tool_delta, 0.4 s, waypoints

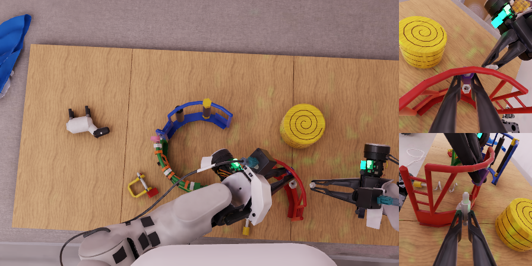R 203 964 80, -96 24 15, 10 -20 97, 8. L 148 946 99, 82 44 36, 53 -35 -77, 12. Camera 1058, 0 98 18, 100 0 0

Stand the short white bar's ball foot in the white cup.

R503500514501500500492 L499500500500500500488
